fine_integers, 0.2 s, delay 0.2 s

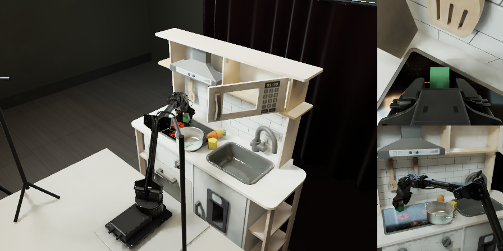R 442 215 102, 46 20 -86, 40 -92 0, 42. Camera -537 -680 870, 63 57 -53, 66 -75 -1
44164,21523,10218,-28729,-5969,-7769,4188

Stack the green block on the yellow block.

44710,21704,9464,-28650,-6024,-7816,1614
